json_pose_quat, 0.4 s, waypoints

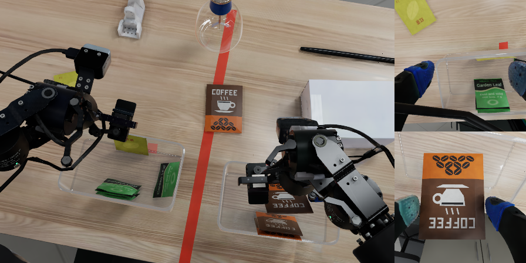R 221 -148 121, -10 -1 -100, 20 -98 -1, 71. L 301 179 144, 34 -3 -94, -9 -100 0, 78. Camera 53 -32 911, 30 6 -95, 18 -98 0
{"right": {"position": [0.221, -0.148, 0.121], "rotation": [0.002, 0.994, 0.099, -0.048], "gripper": 0.071}, "left": {"position": [0.301, 0.179, 0.144], "rotation": [0.006, 0.984, -0.047, 0.171], "gripper": 0.078}}

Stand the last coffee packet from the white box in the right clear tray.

{"right": {"position": [0.206, -0.151, 0.075], "rotation": [0.010, 0.985, 0.038, -0.165], "gripper": 0.066}, "left": {"position": [0.300, 0.179, 0.143], "rotation": [0.006, 0.984, -0.046, 0.170]}}
